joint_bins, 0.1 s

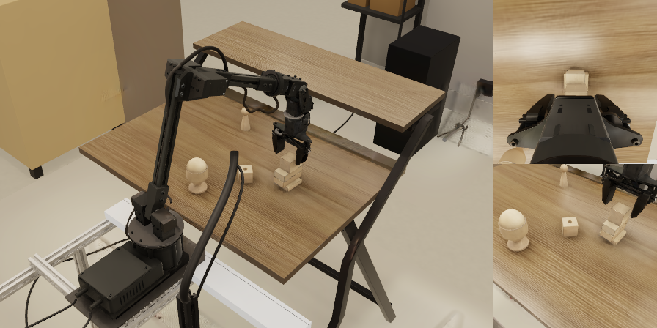R joints -7 18 6 2 68 -4, 343 -47 79, -2 1 -100, -8 -100 -1, 50. Camera -478 -615 792, 61 52 -60, 64 -77 0

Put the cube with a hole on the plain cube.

133 120 134 129 130 120 253
